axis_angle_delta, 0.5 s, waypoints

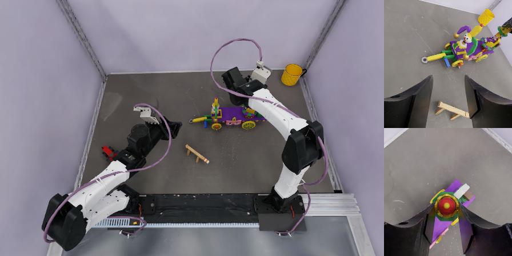R 410 -222 209, 62 -60 -51, -69 -72 0, 34. L 287 117 200, 85 -49 -17, -36 -79 50, 47. Camera -162 12 954, 49 4 -87, 0 -100 -4

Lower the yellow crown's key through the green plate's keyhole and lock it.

right position: 0.0 -0.2 -0.1; rotation: 0.01 -0.78 -0.62 0.4; gripper: 0.0
left position: 0.0 0.0 0.0; gripper: 4.8
